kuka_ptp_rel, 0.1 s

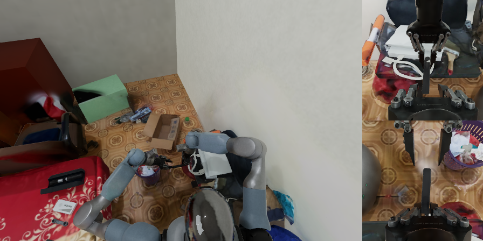R joints -119 -82 73 82 73 -23 -45, 485 42 592, -5 20 -98, 97 22 0, 17. L joints 8 -30 18 -103 -32 40 59, 467 120 635, 16 -66 -73, -97 -23 0, 42. Camera -67 77 1722, 65 -3 -76, -5 -100 -1

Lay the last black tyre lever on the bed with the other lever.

R: GRIP(0.0)
L: PTP_REL {A1 0.07, A2 -0.24, A3 0.16, A4 0.12, A5 0.02, A6 -0.08, A7 -0.35}
L: GRIP(42.6)
